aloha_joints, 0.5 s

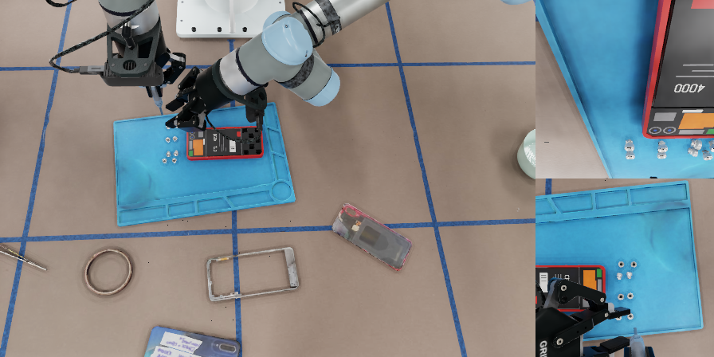R joints 28 -59 113 -102 109 -290, 362 -148 140, 0 -1 -100, -1 -100 1, 15. L joints -22 -138 -64 -161 -111 -180, 361 -130 50, 0 -72 -70, 100 0 0, 38. Camera 847 -4 805, -41 7 -91, 6 100 5
[-0.382, -2.409, -1.109, -2.802, -1.929, -3.135, 0.43, 0.496, -1.036, 1.965, -1.773, 1.896, -5.067, 0.17]

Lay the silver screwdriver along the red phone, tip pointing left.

[-0.414, -2.337, -1.252, -2.730, -1.960, -3.136, 0.43, 0.496, -1.036, 1.965, -1.773, 1.896, -5.068, 0.00]
